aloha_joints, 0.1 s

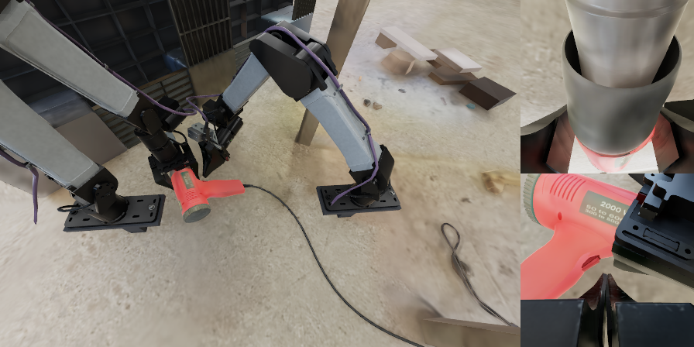R joints 52 144 89 -35 -73 -87, 136 117 62, -76 58 -30, 62 79 -5, 0. L joints -31 92 24 -20 8 -56, 116 180 52, -4 -14 -99, 43 -90 11, 70. Camera -189 -9 572, 52 -8 -85, -8 -100 4
[-0.534, 1.610, 0.424, -0.350, 0.139, -0.974, 0.81, 0.915, 2.516, 1.557, -0.615, -1.268, -1.523, 0.00]

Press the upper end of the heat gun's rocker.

[-0.534, 1.610, 0.424, -0.350, 0.139, -0.974, 0.34, 0.931, 2.514, 1.548, -0.603, -1.280, -1.521, 0.00]
